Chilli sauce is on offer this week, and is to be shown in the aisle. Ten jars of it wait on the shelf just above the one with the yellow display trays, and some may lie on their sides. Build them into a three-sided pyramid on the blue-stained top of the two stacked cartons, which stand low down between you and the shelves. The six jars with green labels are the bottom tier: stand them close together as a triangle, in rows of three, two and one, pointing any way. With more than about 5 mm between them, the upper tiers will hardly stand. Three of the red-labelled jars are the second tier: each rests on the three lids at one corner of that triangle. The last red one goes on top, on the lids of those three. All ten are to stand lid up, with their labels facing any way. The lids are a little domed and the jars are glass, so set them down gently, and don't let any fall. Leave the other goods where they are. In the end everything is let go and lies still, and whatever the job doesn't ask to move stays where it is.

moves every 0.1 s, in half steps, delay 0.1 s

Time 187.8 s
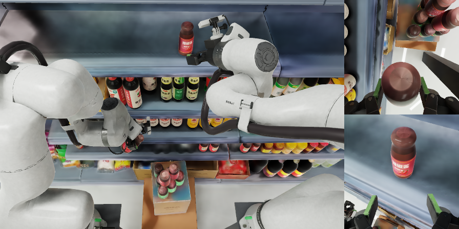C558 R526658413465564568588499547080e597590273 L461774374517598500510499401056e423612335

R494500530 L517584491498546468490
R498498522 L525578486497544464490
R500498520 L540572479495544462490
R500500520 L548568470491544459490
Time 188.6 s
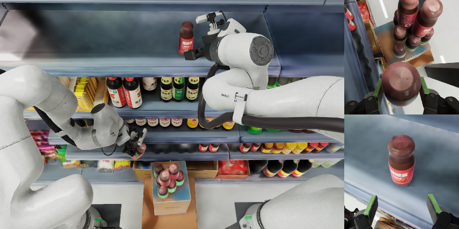C558 R526658418465564569589500545080e595589277 L469792368547585478465495406056e391641350

L576552452489526465490
R500500496 L580550450490524467490
R500498494 L582548446490524467490
R500498494 L580546444490524469490
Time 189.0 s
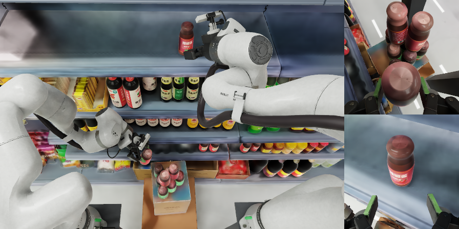C558 R525659418465564569589500545080e595589278 L477797364555577469455497411056e385654352

R502500494 L578542450490520473490
R502500496 L569538457492516477490
R504498496 L563532461493514481490
R502498496 L553526464493512485490
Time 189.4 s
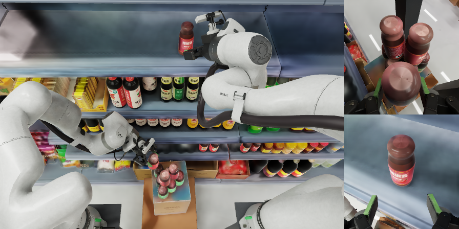C558 R525659418466564568589500545080e595589277 L486802360561570462448499415056e384665353

R502498496 L547522465495512490490
R502498496 L539520467495512492490
R502498496 L534518468496510496490
L532518468496510498490
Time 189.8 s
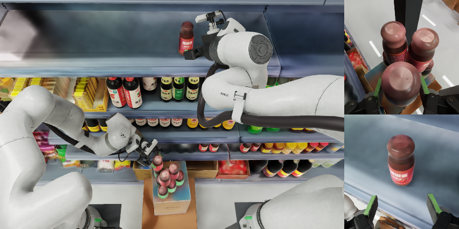C558 R525658417466564568589500545080e595589277 L490804360562567460446500416056e385670354

L532516468496510498490
L532516468496510498490
L530514468496510498490
L524514468496508500490
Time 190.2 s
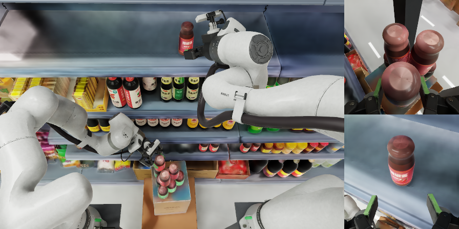C558 R525658417466564568589500545080e595589277 L493805360562567458444500417056e387672355

L518512467496508500490
L515510467496506500490
L513510467496506500490
L513510467496506500490
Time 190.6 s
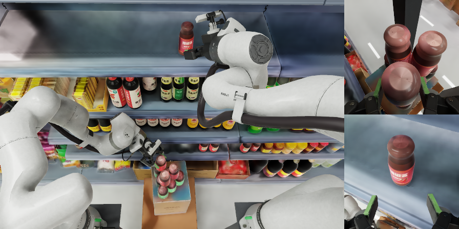C558 R525658417466565568589500545080e595589277 L494805359562566458444500417056e388673355

L510510471
L506508478
L499506488
L494504498
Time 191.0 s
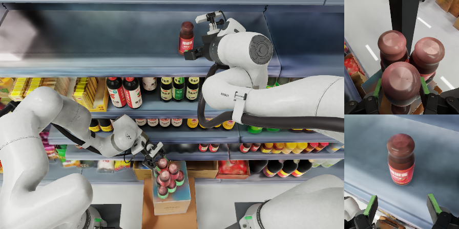C558 R526658417466565568589500545080e595589277 L496806355561565455442499419056e389674356

L494502504
L496500504
L498500504
L498498502
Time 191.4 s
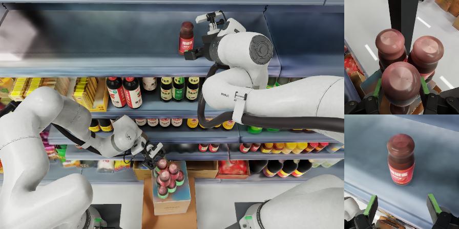C558 R526658417466565568589500545080e595589277 L496806355561566455442499419056e390674356

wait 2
R495500510 L504502496
R493500516 L509504493
R483502533 L509506493
R476502550 L509508493
R467504570 L506508496
R460506579 L506508498
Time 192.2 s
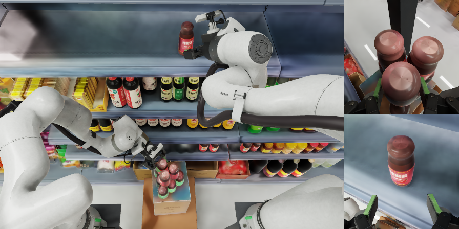C558 R525658419466565568589500545080e594589279 L496807355560566455441499419056e390674356

R460506577 L506508500
R463506571 L506508500
R465504564 L506510500
R470502556 L506510500
